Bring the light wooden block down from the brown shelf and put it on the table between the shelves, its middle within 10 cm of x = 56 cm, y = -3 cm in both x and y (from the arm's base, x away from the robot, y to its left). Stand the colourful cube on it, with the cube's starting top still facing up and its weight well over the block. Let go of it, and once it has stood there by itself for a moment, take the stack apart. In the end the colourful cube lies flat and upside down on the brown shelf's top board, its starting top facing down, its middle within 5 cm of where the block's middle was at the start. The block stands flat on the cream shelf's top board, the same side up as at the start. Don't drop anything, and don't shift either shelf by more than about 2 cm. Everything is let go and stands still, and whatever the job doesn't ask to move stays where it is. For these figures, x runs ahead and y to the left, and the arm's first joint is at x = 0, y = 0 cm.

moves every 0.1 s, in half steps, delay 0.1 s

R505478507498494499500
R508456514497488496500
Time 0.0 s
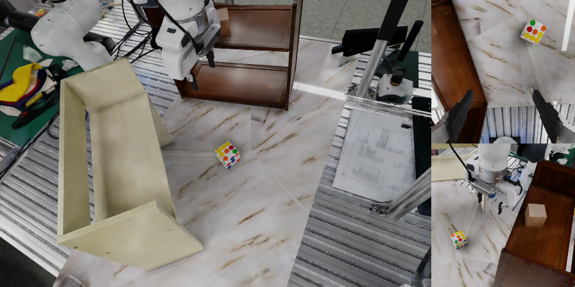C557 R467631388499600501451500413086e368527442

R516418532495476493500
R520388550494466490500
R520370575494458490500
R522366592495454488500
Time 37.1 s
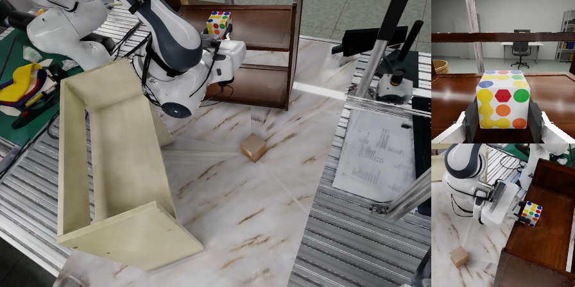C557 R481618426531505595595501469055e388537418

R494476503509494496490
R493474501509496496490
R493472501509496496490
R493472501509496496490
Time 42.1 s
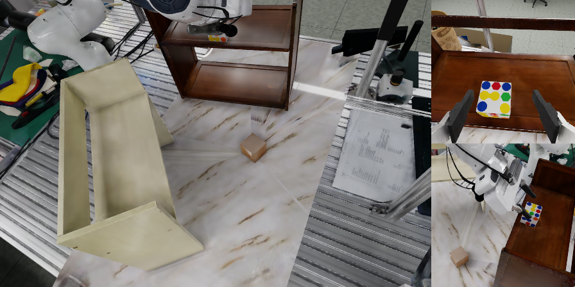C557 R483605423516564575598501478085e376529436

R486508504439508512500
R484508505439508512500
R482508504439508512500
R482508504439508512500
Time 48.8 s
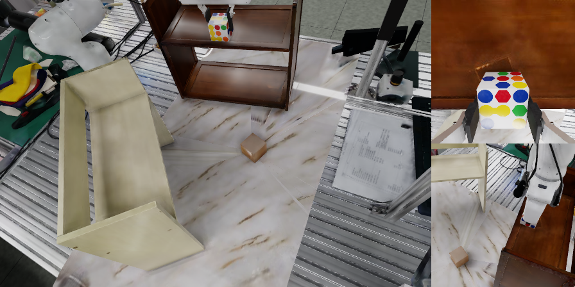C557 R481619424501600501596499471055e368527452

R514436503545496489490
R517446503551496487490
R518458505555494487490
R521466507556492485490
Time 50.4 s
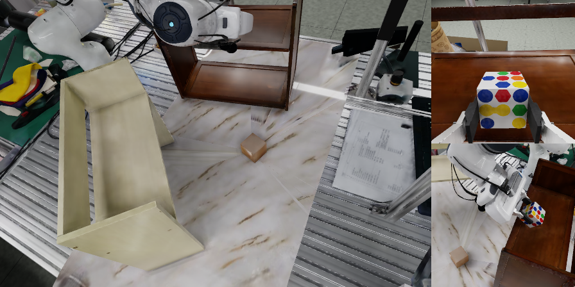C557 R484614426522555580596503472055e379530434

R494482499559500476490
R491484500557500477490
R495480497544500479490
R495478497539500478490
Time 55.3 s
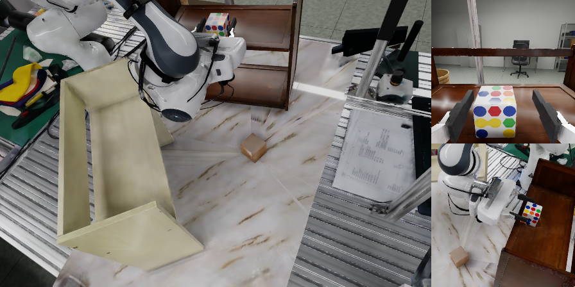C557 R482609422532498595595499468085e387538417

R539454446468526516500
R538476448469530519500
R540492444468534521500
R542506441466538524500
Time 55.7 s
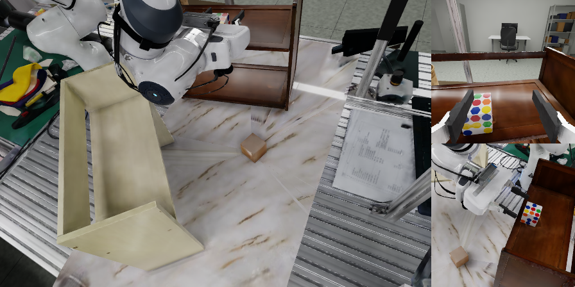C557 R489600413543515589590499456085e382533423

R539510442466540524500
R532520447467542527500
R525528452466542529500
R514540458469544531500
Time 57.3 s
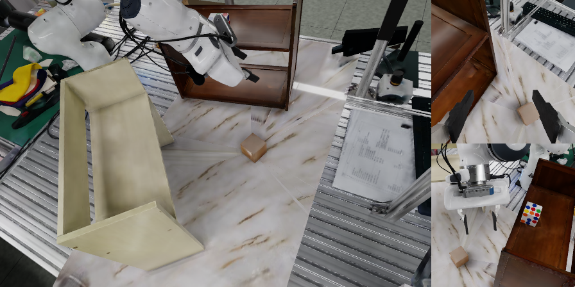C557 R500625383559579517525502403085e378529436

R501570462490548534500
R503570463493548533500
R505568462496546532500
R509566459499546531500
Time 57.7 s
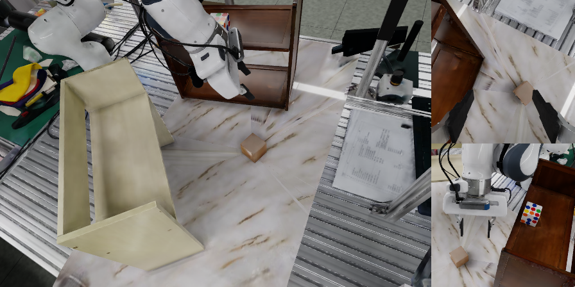C557 R498636378544590503502502400085e382531433

R514562455499546531500
R515564456501546530500
R514564458505546532500
R515566460508546532500
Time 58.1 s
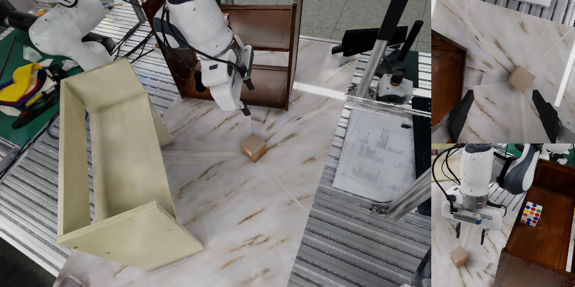C557 R497645373530595496482501402085e388534428

R516566459508544532500
R516566459509544533500
R516568459509544533500
R516566459510544531500
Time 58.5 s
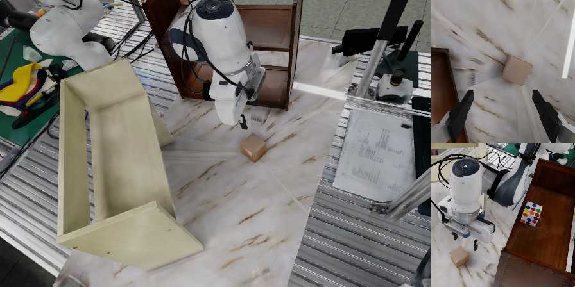C557 R496656368511599498457503410085e398541423

R518562460509540528500
R518548467506530522500
R518542471505526519500
R517534477505522516500
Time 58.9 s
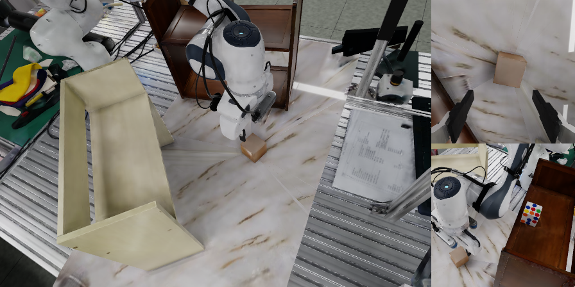C557 R496665363498600504441502419085e406549417

R517528482506520515500
R515522485505518512500
R515518490504516509500
R515516490503514506500
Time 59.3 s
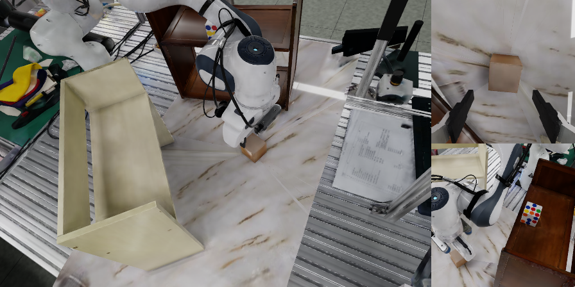C557 R496669361492599509433501425085e411554414

R514516492503514506500
R512516491505514507500
R511514492503512506500
R511510492502508505500
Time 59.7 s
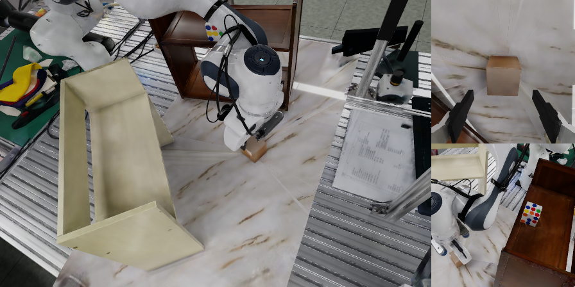C557 R496672360489599512429501429085e413557413

R510506494501506503500
R511502497
R508498498
R507498499
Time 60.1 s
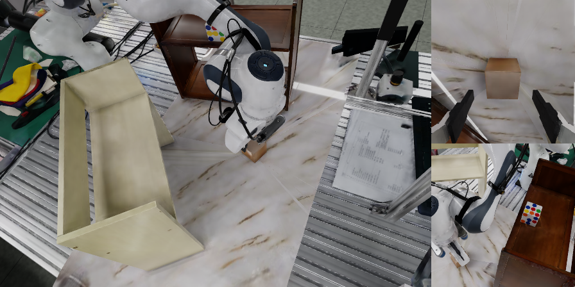C557 R497673359489598513428501431085e414559412

R507498499
R507500499
R504500500
hold
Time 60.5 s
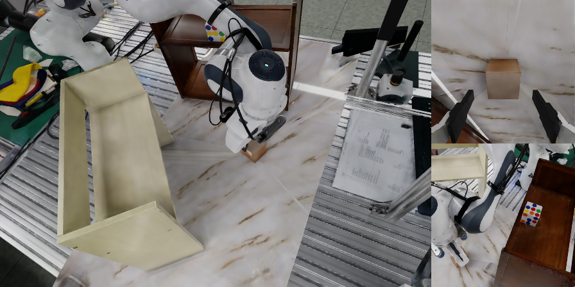C557 R498673359489598513427501432085e414560412

hold
hold
hold
hold
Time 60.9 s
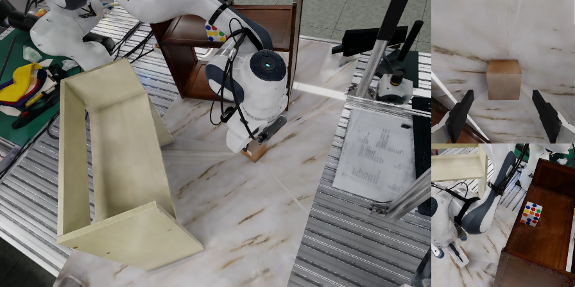C557 R498673359488598513427500432085e415560412

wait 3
R496524503
R494542506
R494548506
R494552506
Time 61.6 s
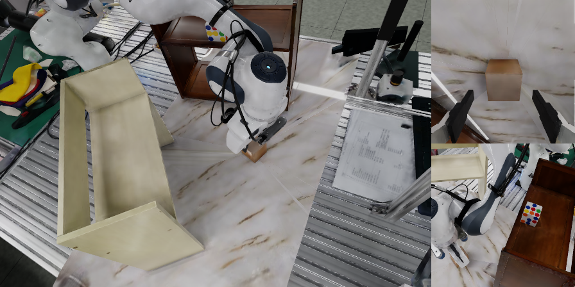C557 R497675359487598514427500432085e415561412

R497548505
R498542503
R498536503
R497530505
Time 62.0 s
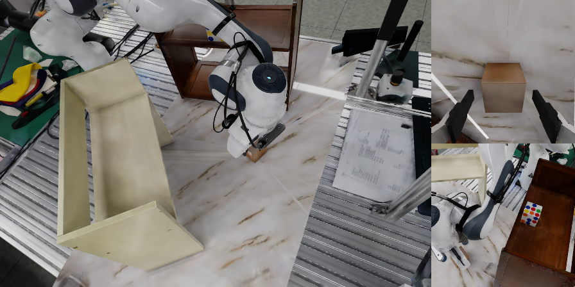C557 R497682360486598514427500432085e417564411

R498522503
R497520505
R497520505
R497522505
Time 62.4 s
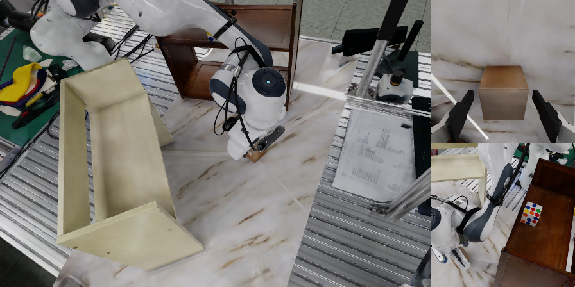C557 R496685360486598514427499432085e418565410

R497522505
R497518505497500496460
R498512503497500496460
R498508503497500496460
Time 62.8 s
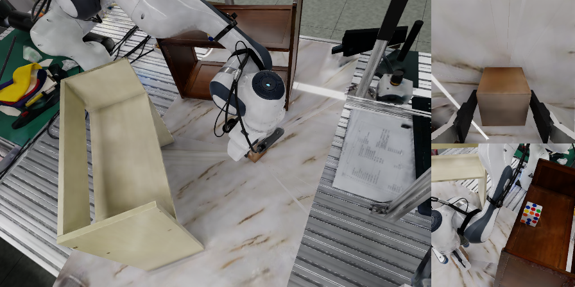C557 R496687361486598514427499432064e418566410

R499506502497500496460
R499506502497500496460
R499506502497500496460
R499506502
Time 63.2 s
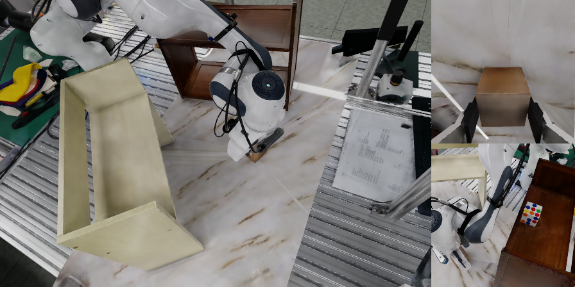C557 R496687361486598514427499432057e418566410

R498506503
R498506503
R498506503
R498506503
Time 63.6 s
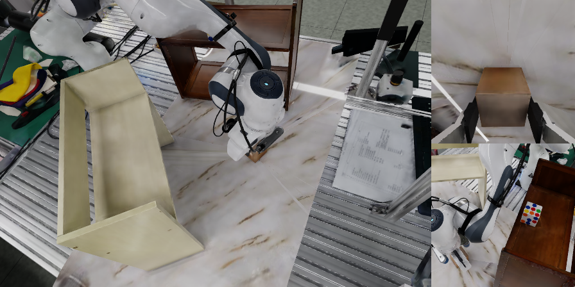C557 R496687360487598513426500432057e418565410

R498506503
R498506503
R498506503
R499482502
R498458499
R487428495500492500490
R474396493500486500490
R450366486502476501490
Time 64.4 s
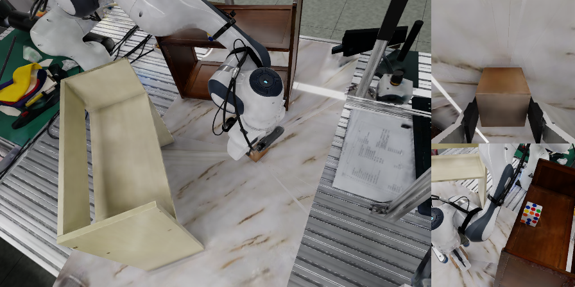C557 R497684360489599512427500432057e417563411

R427346482503468504490
R432378487502474505490
R422376484502470505490
R415376485503466506490
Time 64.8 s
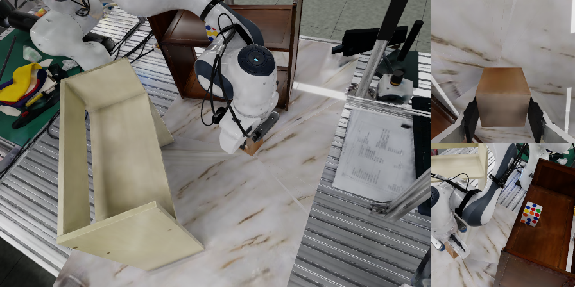C557 R492667357489599510434501424057e410554413

R403364480503458506490
R397352475502454505490
R417384484502466505490
R415384485502464505490
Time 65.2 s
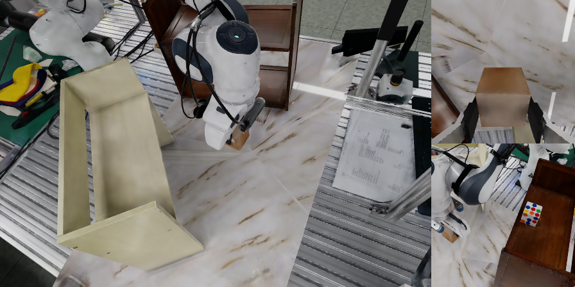C557 R483651353487599509448501414057e402546416

R409382483502460505490
R395374476502452505490
R384364470500448504490
R407394478500462504490
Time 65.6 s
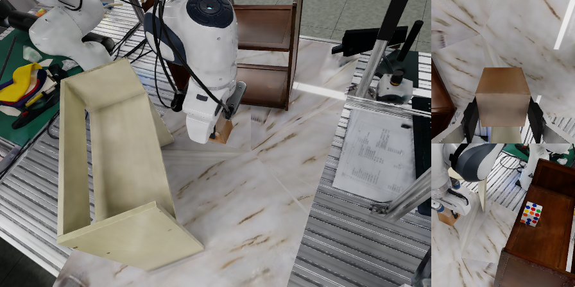C557 R473637349485599506465501406057e394540419

R400400479500460504490
R392404476501454507490
R385416472501452507490
R383422472499456506490
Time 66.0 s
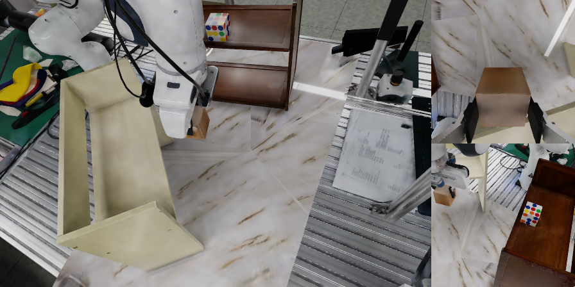C557 R462625345485599503482500402057e386535423

R385432472500458504490
R410448484500468504490
R412456485500470504490
R409462482499468506490
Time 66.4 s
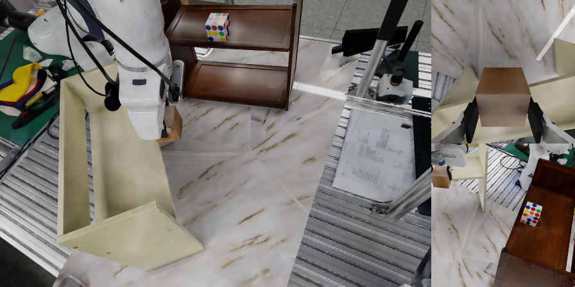C557 R447617339485599500502500400057e378531427

R400464474499464506490
R416466478498470503490
R415476476498472503490
R420482476496472503490
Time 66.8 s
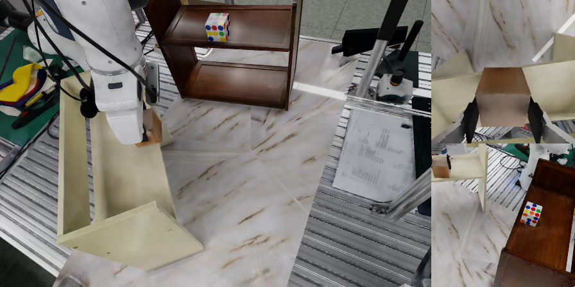C557 R436615336483599499515501401057e373530429

R421488474496472503490
R436488480496476503490
R452496487497482501490
R468504491496488503490
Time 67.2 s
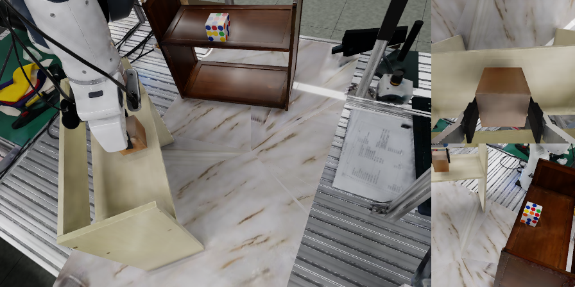C557 R427616333484599497526502403057e370529431

R476508494496490503490
R479508493496490503490
R480502491496492503490
R481498489496494503490
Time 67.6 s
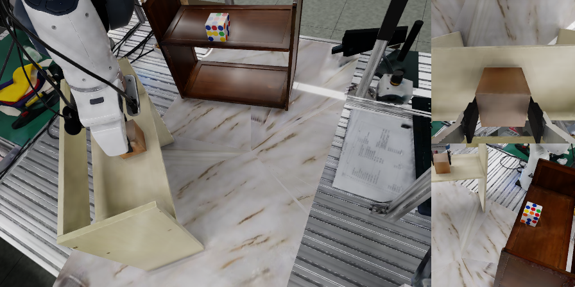C557 R426620333484599497528502404057e369529431

R484496489496494503490
R484500489496494503490
R483504490496494503490
R483504490496494503490
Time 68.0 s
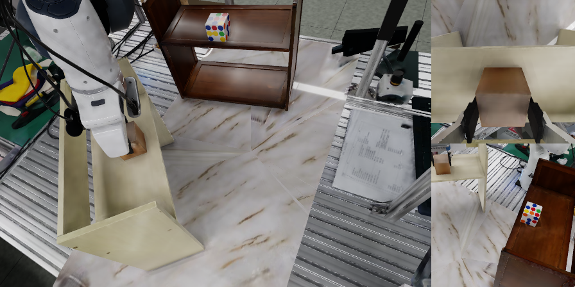C557 R425621333484599497529501404057e369529431

R483504490498494503490
R483504490498496503490
R483504490498496503490
R483504490498496503490
R483504490498496503490
R483504490498496503490
R483504490498496503490
R491502495499498502529
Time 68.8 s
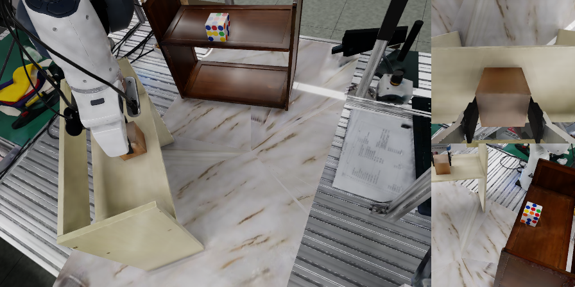C557 R425621333485599496529500404057e369528432

R500500500500500500529
R500500500500500500523
R502494497500500500505
R506466497
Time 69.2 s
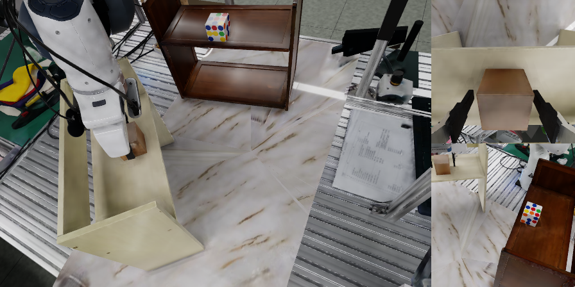C557 R425623334485599496529501404084e369528432

R509442496
R514408499
R517378503
R517374507
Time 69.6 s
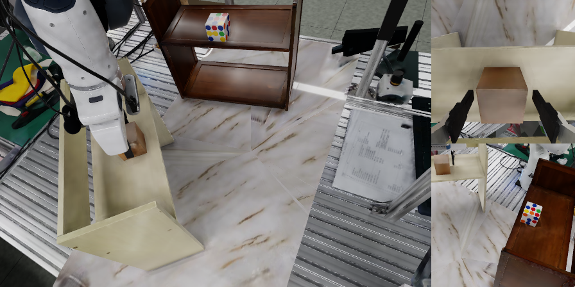C557 R426620333485599495529500404084e369528432

R516382509
R510416508
R504448505
R500470504
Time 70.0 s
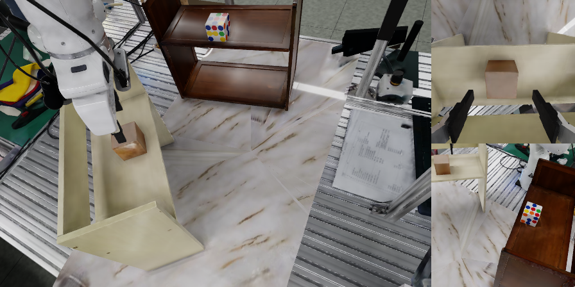C557 R428605334487599494529498404085e367528434

R498478503
R498480503
R501480503
R502480501
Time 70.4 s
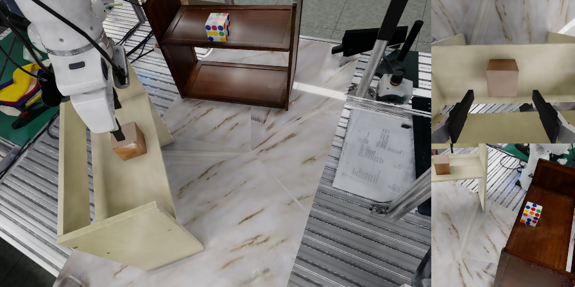C557 R428604334486599495529499404085e367528434

R501486498
R500494496
R498502495
R497504494
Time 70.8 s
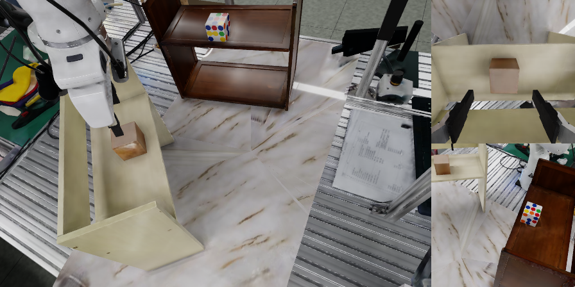C557 R429601335485599495529500404085e367528434

R497504496
hold
hold
hold
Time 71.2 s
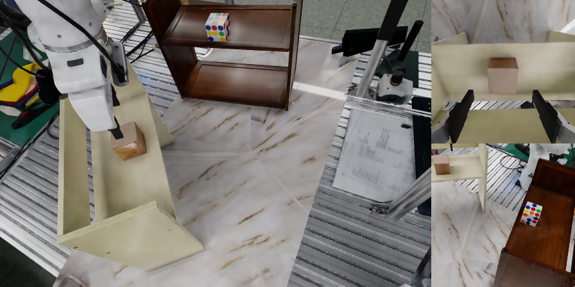C557 R428602334485599496529501404085e368528433

hold
hold
hold
hold
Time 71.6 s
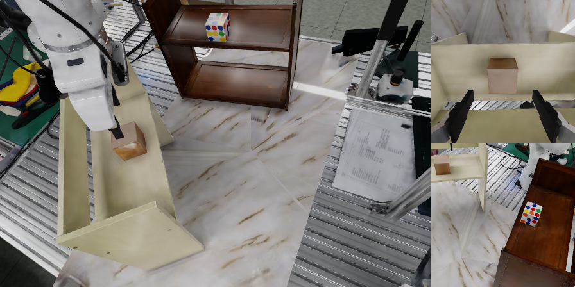C557 R429602334485599496529500404085e368528433

hold
hold
hold
hold
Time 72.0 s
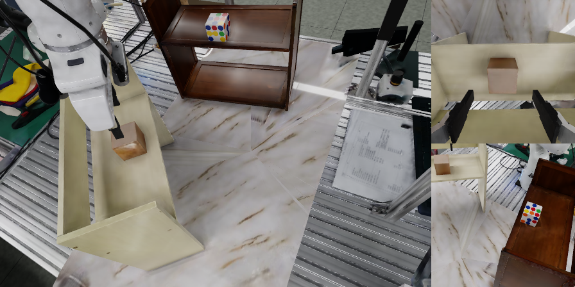C557 R429602334485599496529501404085e368528433

hold
hold
hold
hold
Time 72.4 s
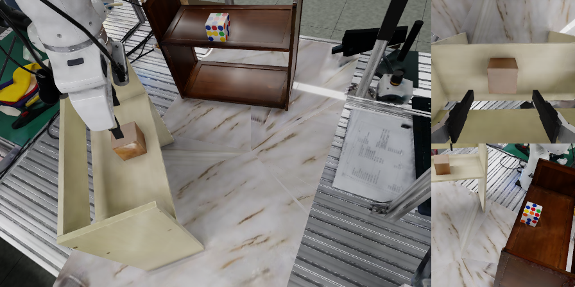C557 R429602334485599496529501404085e368528433

done
